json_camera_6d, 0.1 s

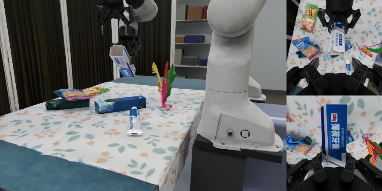R -86 -154 954, -9 96 -25, 98 3 -20, 54. L -110 -244 823, 0 90 43, 99 6 -13, 85. Camera 282, -1 -97 -25
{"right": {"position": [-0.086, -0.154, 0.954], "rotation": [0.189, 0.265, 0.946, 0.978, 0.033, -0.205], "gripper": 0.054}, "left": {"position": [-0.110, -0.244, 0.823], "rotation": [0.143, -0.427, 0.893, 0.990, 0.060, -0.129], "gripper": 0.085}}

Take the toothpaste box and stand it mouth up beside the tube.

{"right": {"position": [-0.097, -0.151, 0.942], "rotation": [0.142, 0.289, 0.947, 0.988, 0.020, -0.154], "gripper": 0.054}, "left": {"position": [-0.113, -0.243, 0.829], "rotation": [0.121, -0.417, 0.901, 0.992, 0.027, -0.121], "gripper": 0.085}}
